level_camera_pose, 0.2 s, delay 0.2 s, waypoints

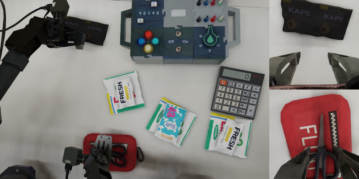R -210 810 -143, -16 99 3, 17 0 98, 38. L -326 788 243, 1 100 4, 100 -1 -10, 62. Camera 860, -13 99 10, 99 13 0
R447703214484599503517500598038 L419697311501600504600499490062

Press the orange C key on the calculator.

R460698219486599502517500598038 L418697311501600504600499490062
